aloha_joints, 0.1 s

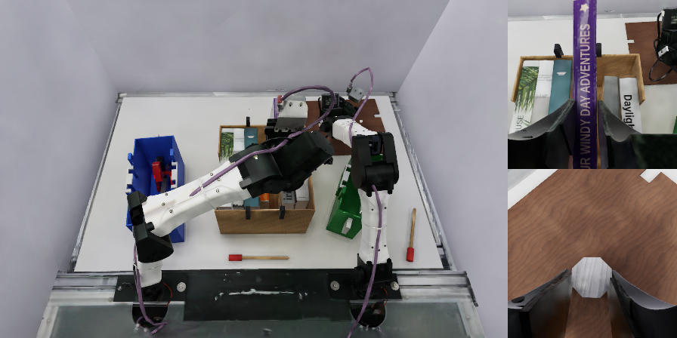R joints 8 135 98 -2 43 29, 591 -335 43, 65 -60 -46, -68 -73 -1, 32. L joints -70 108 120 -53 -64 -37, 289 -51 344, 96 1 -29, 1 -100 -3, 22. Camera -162 15 944, 51 -1 -86, -1 -100 0
[-1.218, 1.887, 2.098, -0.930, -1.123, -0.637, 0.26, 0.133, 2.359, 1.707, -0.029, 0.746, 0.512, 0.37]

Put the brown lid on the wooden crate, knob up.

[-1.216, 1.882, 2.076, -0.923, -1.112, -0.660, 0.00, 0.133, 2.359, 1.707, -0.029, 0.746, 0.512, 0.00]
